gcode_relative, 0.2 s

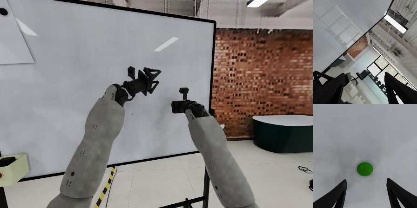R 842 -68 1215, 97 23 0, 23 -97 0, 60. L 705 52 1370, 56 -75 35, -67 -16 72, 60. Base. Camera 135 59 1333, 99 0 -16, 0 -100 0

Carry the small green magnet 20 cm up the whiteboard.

T1 G91 G1 X15.6 Y6.8 Z-2.3 A0.4 B0.0 C0.0 S60.9
T2 G91 G1 X0.0 Y0.0 Z0.0 A0.0 B0.0 C0.0 S60.9
